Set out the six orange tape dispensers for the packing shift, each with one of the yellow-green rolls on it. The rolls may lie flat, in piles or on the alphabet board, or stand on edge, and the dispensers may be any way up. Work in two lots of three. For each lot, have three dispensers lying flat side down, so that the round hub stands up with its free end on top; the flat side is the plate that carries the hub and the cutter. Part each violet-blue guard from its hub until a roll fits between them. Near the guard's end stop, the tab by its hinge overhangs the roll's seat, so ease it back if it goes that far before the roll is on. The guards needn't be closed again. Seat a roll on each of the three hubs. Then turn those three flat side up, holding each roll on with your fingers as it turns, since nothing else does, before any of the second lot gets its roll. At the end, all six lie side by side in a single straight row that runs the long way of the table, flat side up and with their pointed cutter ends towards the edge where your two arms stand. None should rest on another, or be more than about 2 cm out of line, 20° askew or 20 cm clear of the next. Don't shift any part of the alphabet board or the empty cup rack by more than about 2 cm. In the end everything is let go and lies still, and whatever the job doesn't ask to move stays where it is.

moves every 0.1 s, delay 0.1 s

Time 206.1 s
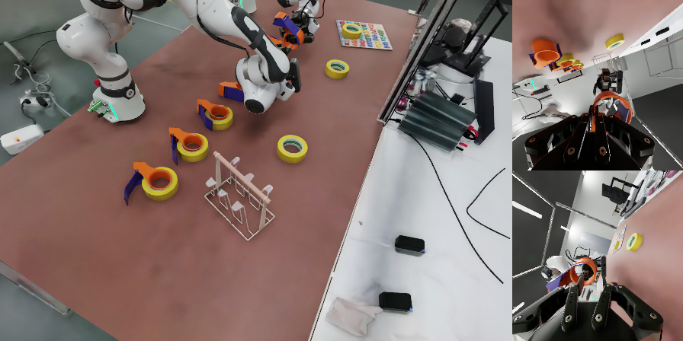C553 R546662521542500591531594486043e437575460 L543657540459500409586467461008e541569676

L500498501
L500498501
L500498501
R503499509500500498500 L500498501
R508499518500499496500 L499498501
R512499526499499495500 L499498501
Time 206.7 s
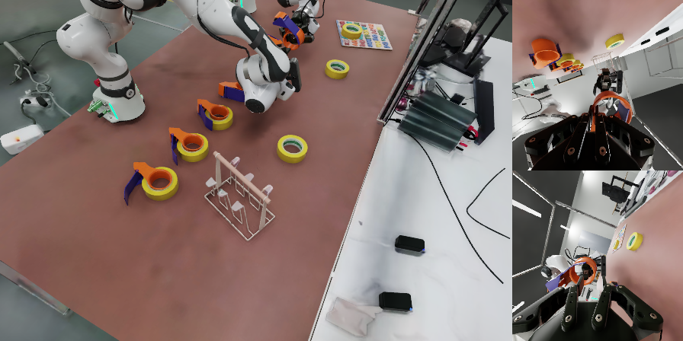C553 R546661522541501591531594485043e437575460 L543657540459500409586467461008e541569676

R516500530499500494500
R516502526500501495500
R515503520501502495500
R515503514502503496500
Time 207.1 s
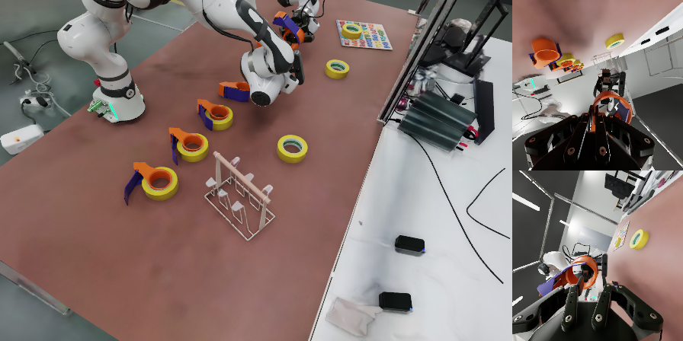C553 R548661530538502593534593484043e439575463 L543657540458500409586467461008e541569676

R515502510503504496500
R515501510503504497500
R515501511503504497500
R514501509503504497500
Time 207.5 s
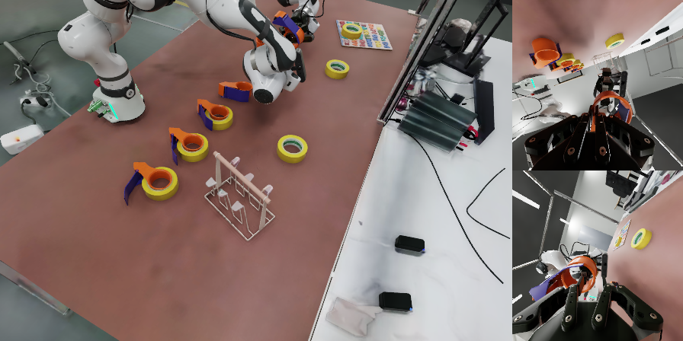C553 R549661533537503593535592484043e440576464 L543656540458500409586466461008e540569676

R513500506503505497500
R512500503503505498460
R510500501503505498460
R510500501503505498460
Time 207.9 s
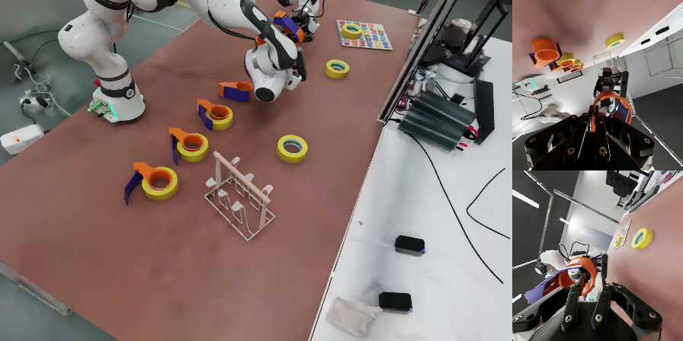C553 R550661535537503593535592484032e441577465 L543656540458500409586466461008e540569676

R510500501503504497476
R509500501503504497489
R509500501503504497489
R509500501503504497489
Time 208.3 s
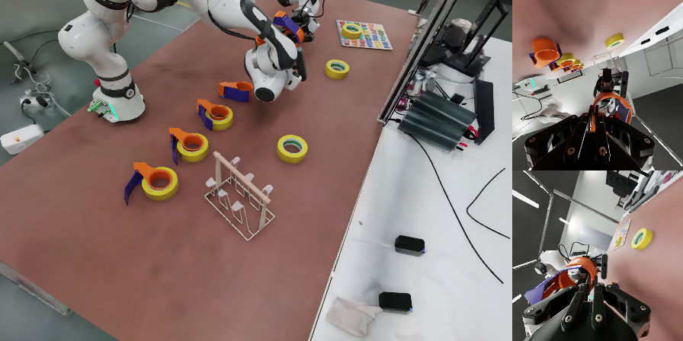C553 R550661535537503593535592484011e441577465 L543656540458500409586466461008e540569676

R509500501503504497490
R509500501503504497490
R509500501503504497490
R507500500502503498490
R506499500 L497500499
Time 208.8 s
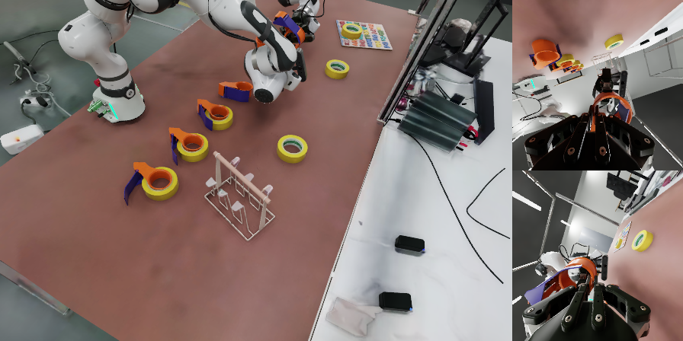C553 R551662535539501592536592484010e441577465 L544657541459501409586466461008e540569676

R505499499 L496499498
R504498499 L496499498
R504498499 L496499498
R504498499 L496499498
R504498499 L496499498
R504498499 L496499498
R504498499 L496499498
R504499499 L496499498
R504499499 L496499498
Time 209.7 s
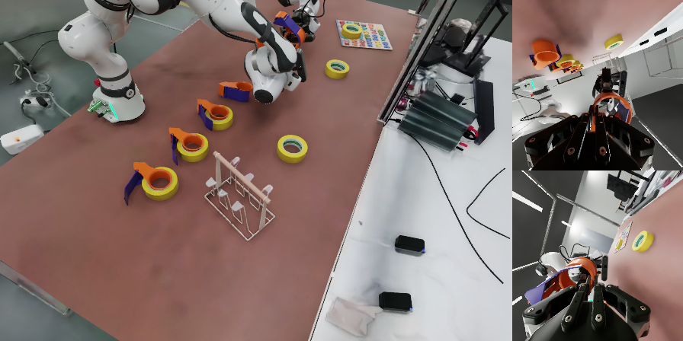C553 R552662535539500592536592485010e441578464 L544657541459501409586466461008e540568676

R504499499 L496500498
R504499499 L496500498500501500535
R504499499 L496500498500501500535
R504499499 L496500498500501500534
R500499501501500500492 L500501500500500500522
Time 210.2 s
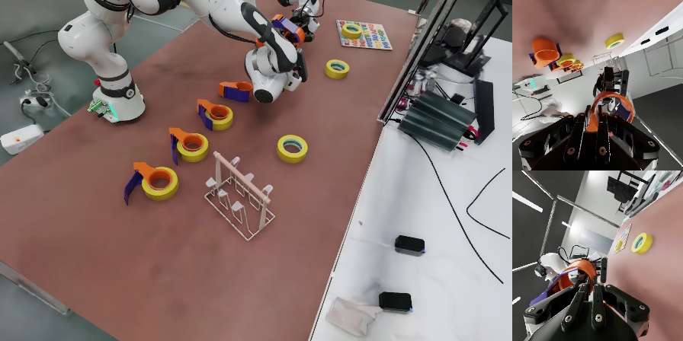C553 R553662535540500591537592484008e442578464 L542656540458500409586466461027e540568676

R498499501501500501492 L506503502500499500508
R497499500501499501492 L509503502
R496499500 L509503502
R496498500 L509503502
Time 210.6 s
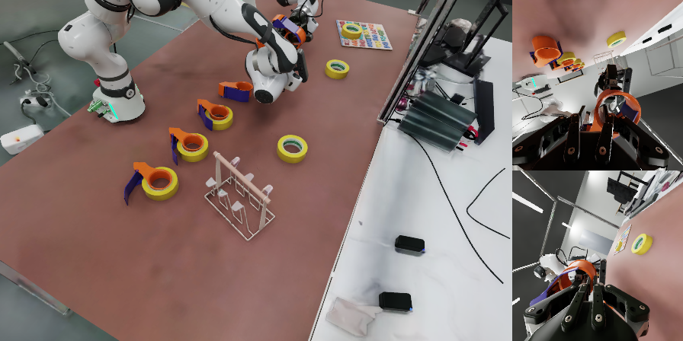C553 R554662535541499591537592484008e442579464 L541656540458500409585466460042e540568676

R496498500 L509503502
R496498500 L509503502
R496498500 L508503502
R496498500 L506503502
R496498500 L507502507
R496498500 L507501513
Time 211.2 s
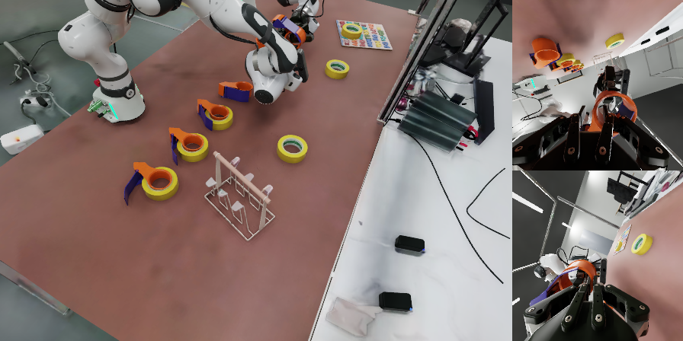C553 R554662535541499591537592484008e442579464 L543656540459500409586466461042e540568676

R493498494 L512501528
R491499488 L516500542
R488500482 L513500544
R485501479499499501492 L508499542500503498500
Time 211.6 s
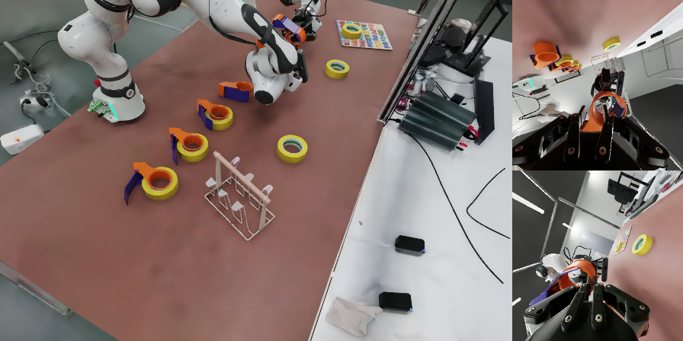C553 R554661534541498591537592485008e442579463 L549657546461499408587468464042e541568678

R484506480492498499492 L499499529501504498500
R484510482485497496492 L492499518501505497500
R483515479473496492492 L488499510501505498500
R484518474463495489492 L488500507500505498500
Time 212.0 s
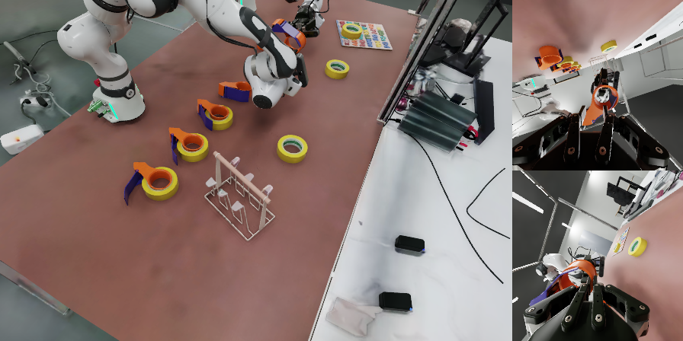C553 R553663527542502591539590480008e441578462 L553657553462499407588467464042e541565682

R483520469454492486492 L488501507500505498500
R482519466450489485492 L488501507500505498500
R481519464449486485492 L489501507501505498500
R481520462449483485492 L489501507501504498500
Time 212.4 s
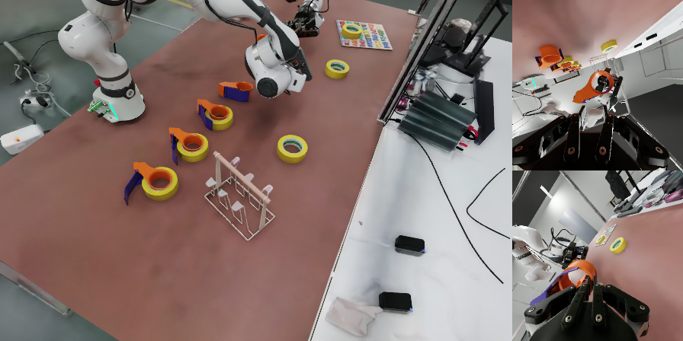C553 R552671518537534586552569450008e437572466 L552656553462499408588467464042e541565682

R482522460450480487492 L489501507501504498500
R483524459452477488492 L489501507501504498500
R484523458454474490492 L490501506501504498500
R486522456455472492492 L490501506500504498500
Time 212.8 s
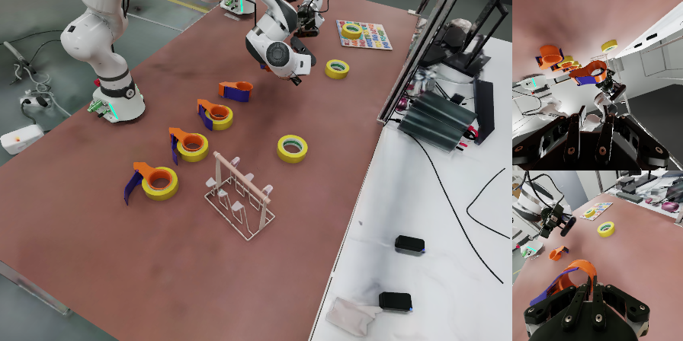C553 R549679508528569567571532438008e434567473 L552656553462499408587467464042e541565682

R488521455456470495492 L491501505500504498500
R491518455457470497492 L492501505500504499500
R495515456460469500492 L493501505500503499500
R498515457461468503492 L493501504500503499500
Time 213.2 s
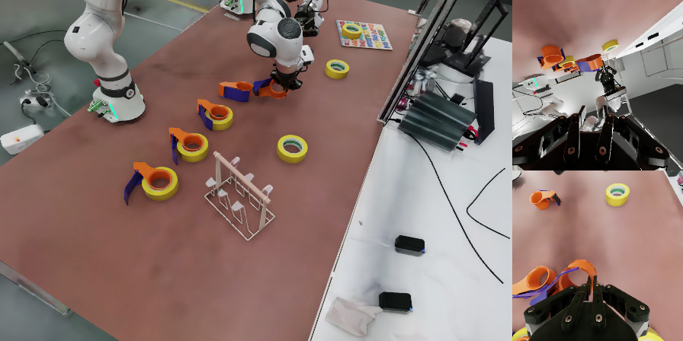C553 R545688495514592537590504457008e434567479 L551656553461500408587467463042e541565682

R501516462467472505492 L493501504500503499500
R503518466472476506492 L494500504500503499500
R505524474480483505492 L494500504500503499500
R506529479486489503492 L494500504500503499500
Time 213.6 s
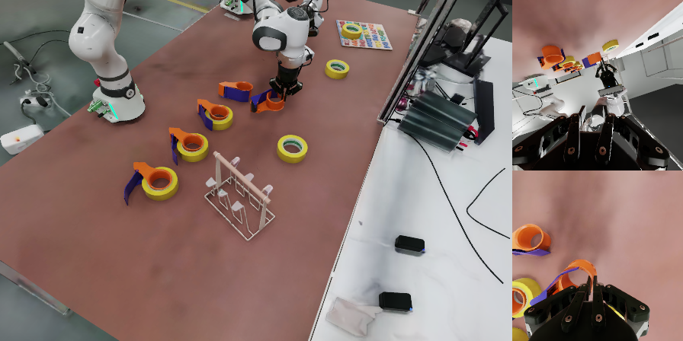C553 R543694487503600509599499485008e437570484 L551657553461500408587467463042e541565682

R506526484491494502492 L494500504500503499500
R506520487494496500492 L494500504500503499500
R508509488495497499492 L495500504
R508501490495498498492 L497500503
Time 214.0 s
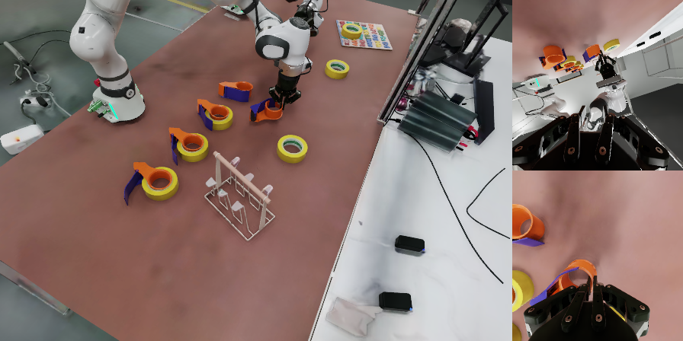C553 R542703485499600504599502490008e441574485 L550657554459500409586467462042e541565682

R508495490496498498492 L499500502
R507493490496498498492
R507493491496498499492
R506494491496498499492
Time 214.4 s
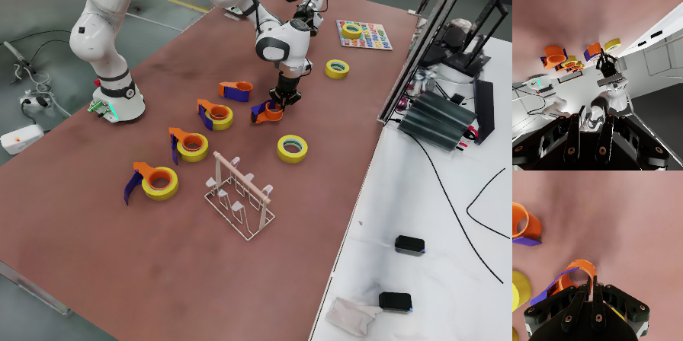C553 R543704484499600503599501490008e442575485 L550657554459500409586466461042e541565683

R505495491496498499492
R505495491496498499492
R504495491496498499492
R504495491496498499492
R504495491496498499492
R504495491496498499492
R504495491496498499492
R504496492496498499492
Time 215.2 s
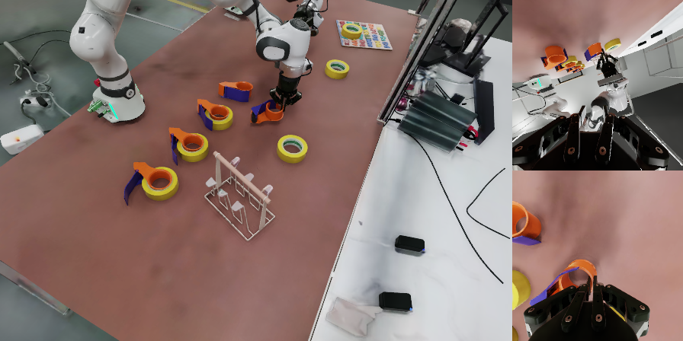C553 R543704484499600503600501491008e442575485 L550657554458500409586466461042e541565683

R503497495497499499492
R502498499
hold
hold
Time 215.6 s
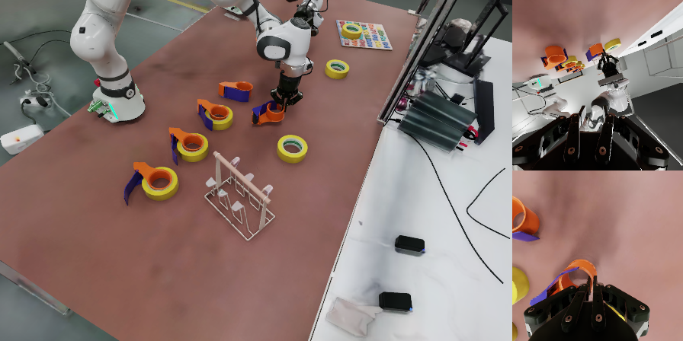C553 R544703482500600500600500492008e442575486 L550657554458500409586466461042e541565683

hold
hold
hold
hold
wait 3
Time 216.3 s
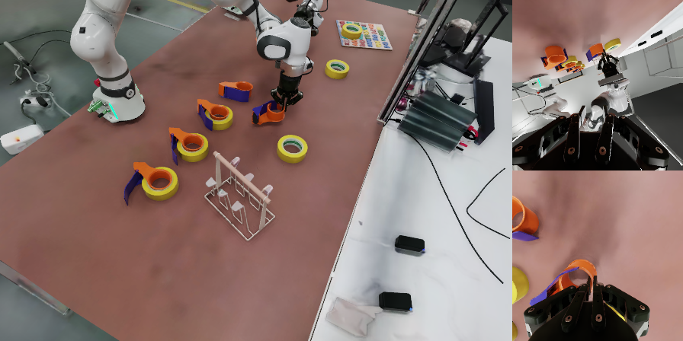C553 R544703482500600500600500492008e442575486 L550657554458500409586466461042e541565683

hold
hold
R499504498500503501492
R499507497500506501492
R499512495500509502492
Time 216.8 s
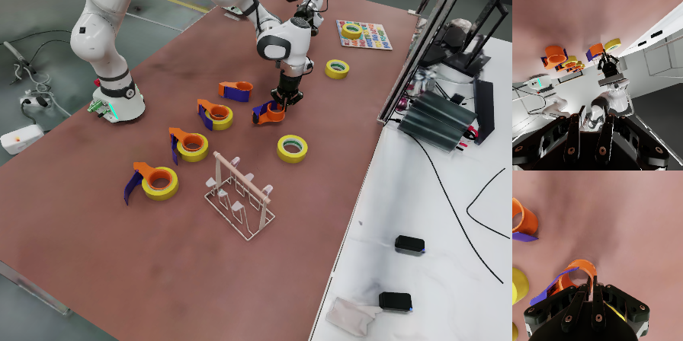C553 R544703482500600499600500490008e442575486 L550657554458500409586466461042e541565683

R499516495501511502492
R500517496501511503492
R501517497501511502492
R502514499502509502492
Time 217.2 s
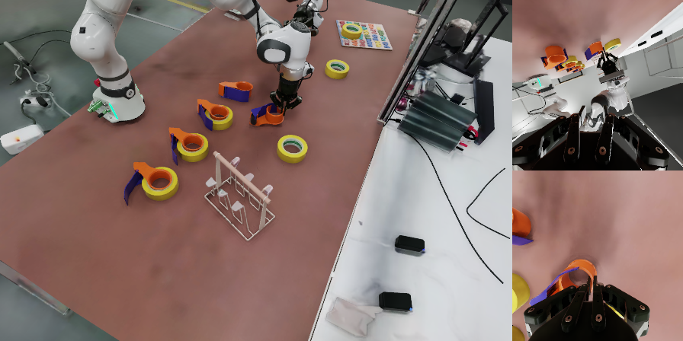C553 R543706480499600498598501480008e443577486 L550657554458500409586466461042e541565683

R502511501502507502492
R502509503502505501492
R501508504503503501492
R501508505503502501492
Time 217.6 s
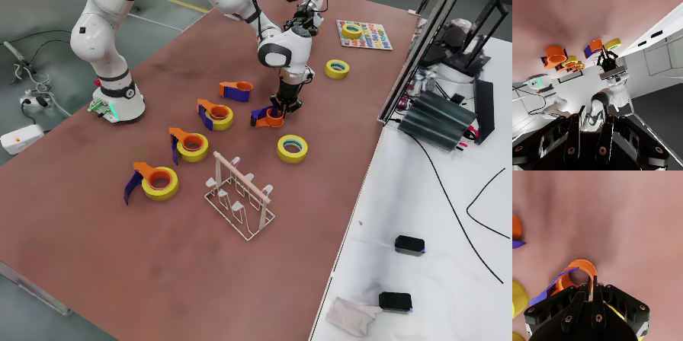C553 R543709478498600498597501474008e445579486 L550657554458500409586466461042e541565683

R501509505503502501492
R501507505503502501521
R502506505503502501522
R502504505503501500522
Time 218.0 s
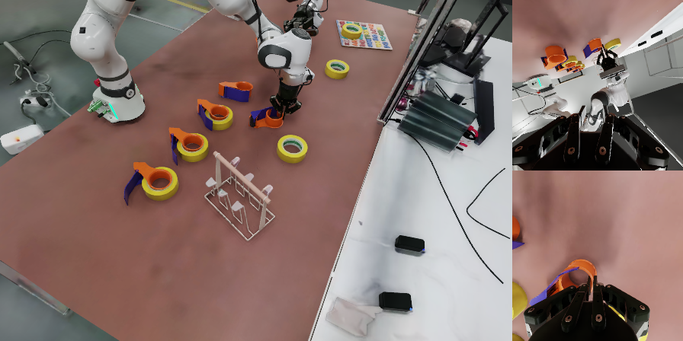C553 R543710478497600498596502473014e445579486 L550657554458500409586466461042e541565683

R501505505503501501510
R500505505503501501500
R500505505503501501500
R500505505503501501500
R500505505503501501500
R500505505503501501500
R500505505503501501500
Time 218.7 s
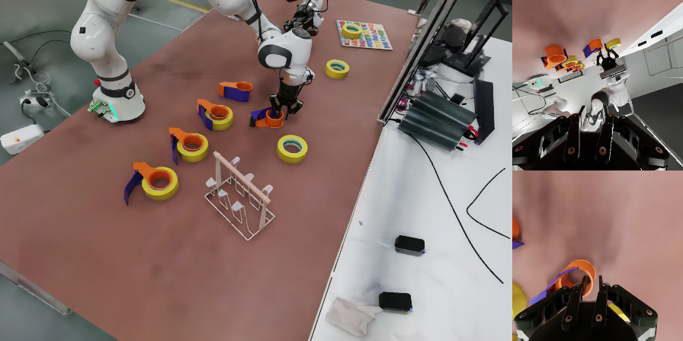C553 R544710478497600498596502473030e445580486 L550657554458500409586466461042e541565683

R500504504
R500502502
hold
R500493501
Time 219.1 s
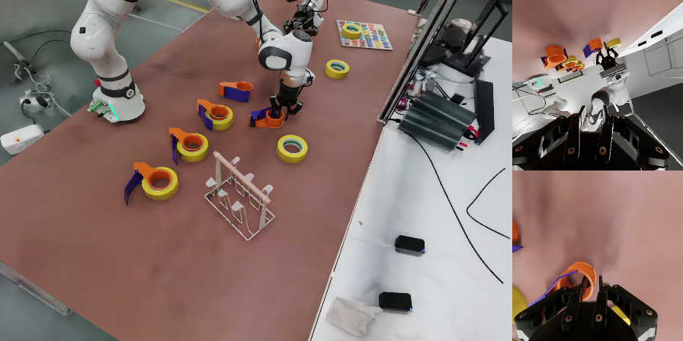C553 R544712479497600500596503472030e446581486 L550657554458500409586466461042e541565683

R500486500
R496475499500498500500
R491465498500497500500
R474467494500491500488
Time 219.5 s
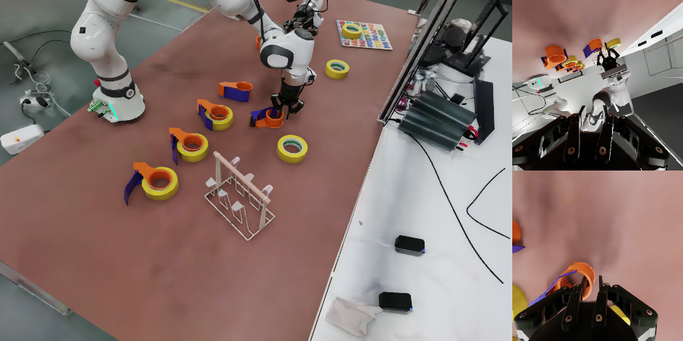C553 R545709480497600500596503473030e446580486 L550657554458500409586466461042e541565683

R458472491500486500488
R442481487500481500479
R431488484500479499490
R439497487500482499483
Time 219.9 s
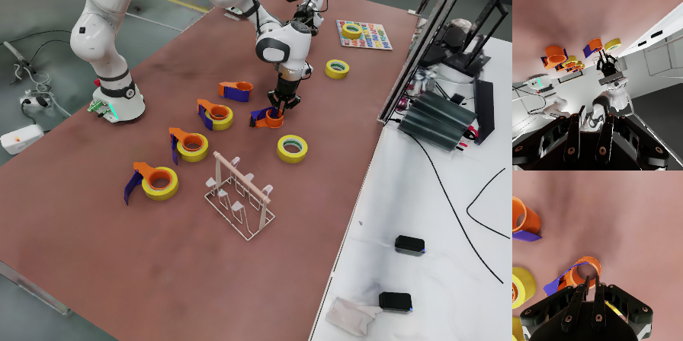C553 R538704478496600501599504486012e441574485 L550657554458500409586466461042e541565683

R449503491499486498492
R465505495498491498493
R477507498498494498500
R485503499498496498500
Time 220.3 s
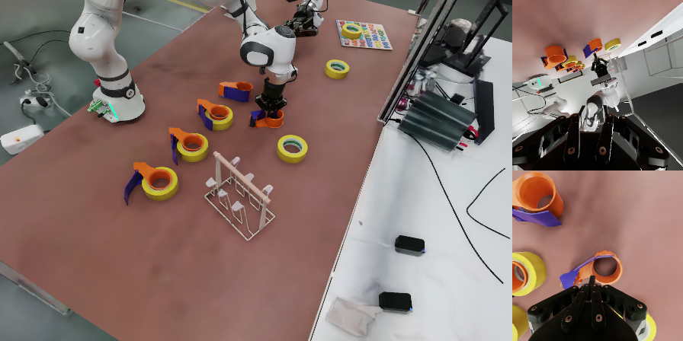C553 R527706475496600502600504498000e435568483 L550657554458500409586466461042e541565683

R488499498498497499500
R489500508498497499500
R491500519498497499500
R492500528498497499500
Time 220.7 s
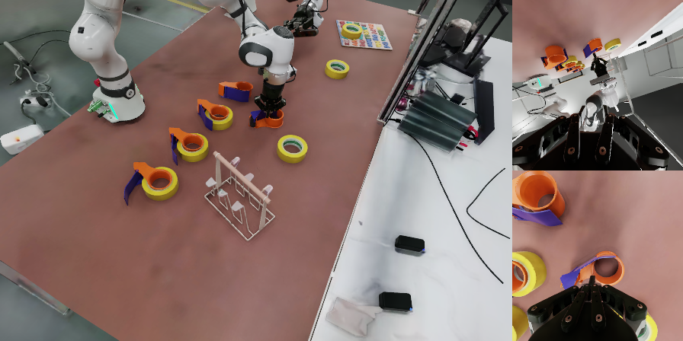C553 R527706476496600502600504499000e435568483 L550657554458500409586466461042e541565683

R493500533497498499500
R491500534497499499500
R489500532497499499500
R486500529497500499500
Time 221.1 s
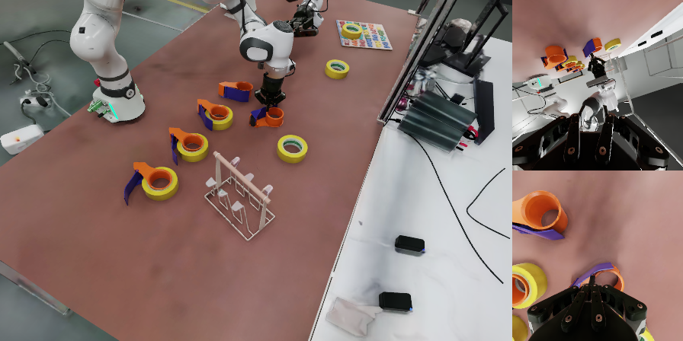C553 R527706487496600503600504501000e435568486 L550657554458500409586466461042e541565683

R483500528496500499500
R484500518496500499500
R486499509496500498500
R489497500497500498500
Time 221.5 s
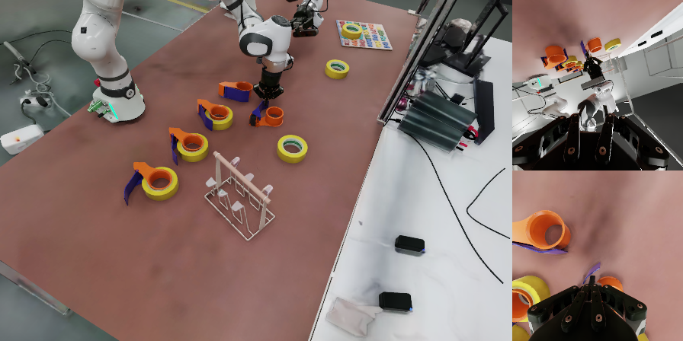C553 R525707496495600503600505501000e435568488 L550657554458500409586466461042e541565683

R491496495497500498500
R491490494497500498500
R491485494497500498500
R491471494497500498500
R490458494497500498500
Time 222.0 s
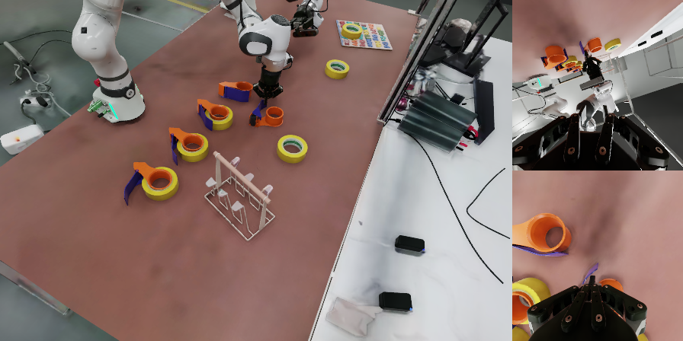C553 R525707497495600503600505501000e434568489 L550657554458500409586466461042e541565683

R489456494497500498500
R488459493497500499500
R487472493497500499500
R487484493496500499500
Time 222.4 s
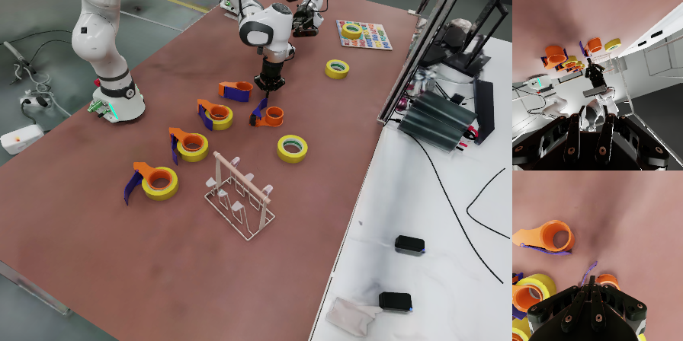C553 R526697497496600503600504501000e430564488 L550657554458500409586466461042e541565683

R487492493496500499500
R486496493496500500500
R486496494496500500500
R487496494496500499500
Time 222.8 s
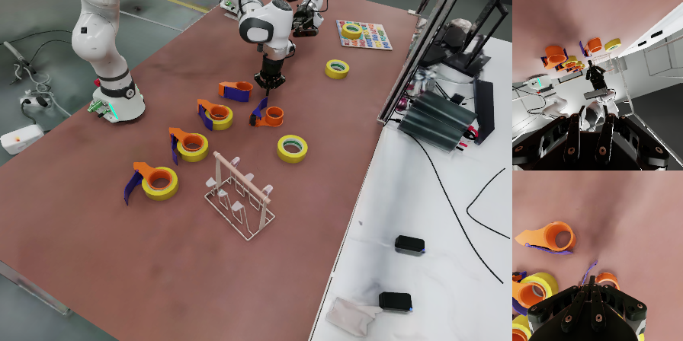C553 R526695497496600503600504501000e429563488 L550657554458500409586466461042e541565683

R488495494497500499500
R488495494497500499500
R488495494497500499500
R488495494497500499500
R488495494497500499500
R489495495497500499500
R491495496
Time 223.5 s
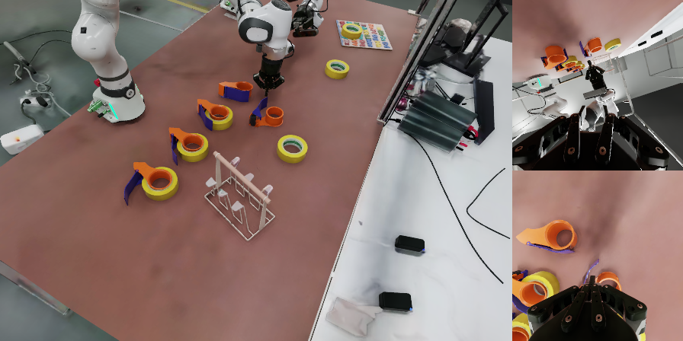C553 R524695496496600502600504501000e428563488 L550657554458500409586466461042e541565683

R495496498
R498498499
hold
hold
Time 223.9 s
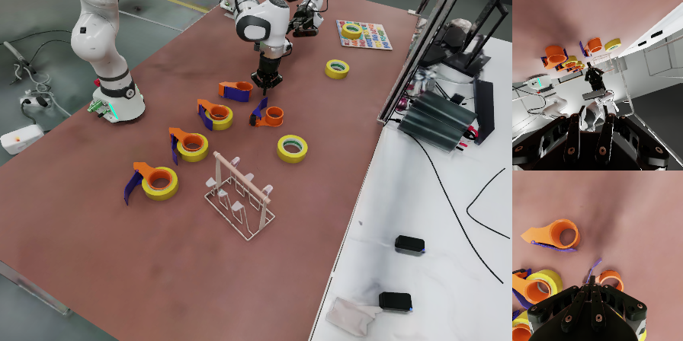C553 R523694495496600501600504501000e426561487 L550657554458500409586466461042e541565683

hold
hold
hold
hold
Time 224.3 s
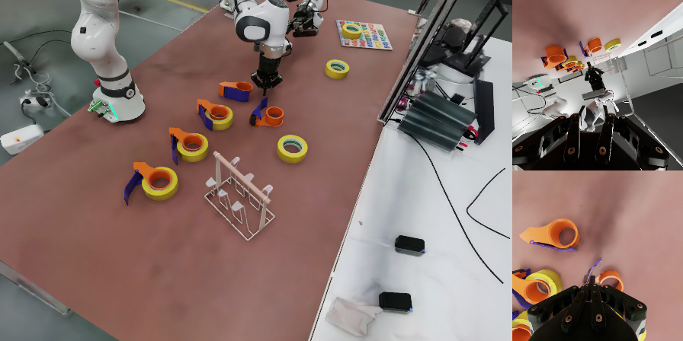C553 R523694495497600500600503501000e426561487 L550657554458500409586466461042e541565683

hold
hold
R498499505499501500500
R496498511
R490496527496502501500
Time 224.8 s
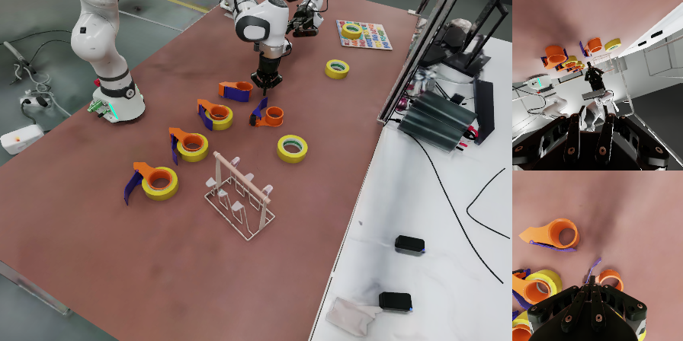C553 R523694496497600500600503501000e426561488 L550657554458500409586466461042e541565683

R485494541494502502500
R478492558491503503516
R473489570490503504516
R474490565490503504529
